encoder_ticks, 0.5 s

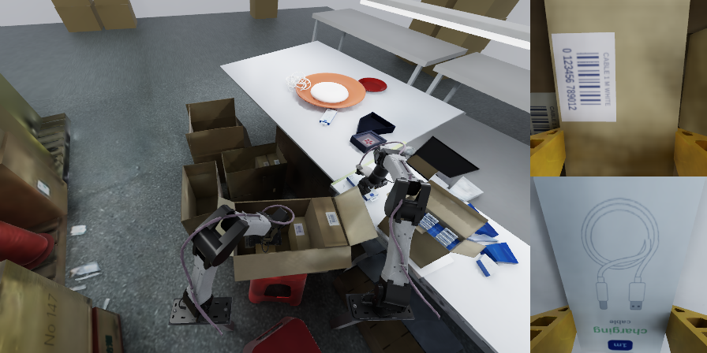R joints -14 145 128 -72 -2 -38, 480 -420 17, 3 3 -100, 42 -91 -2, 66. L joints -45 117 62 -30 -11 -48, 271 84 -51, 21 8 -97, 7 -100 -7, 81. Camera -111 65 869, 63 1 -77, -2 -100 -3
1893,3693,3504,1228,2027,1613,66,1532,3382,2752,1709,1920,1497,81

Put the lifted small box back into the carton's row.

1894,3686,3513,1220,2026,1614,94,1531,3366,2761,1688,1920,1496,94
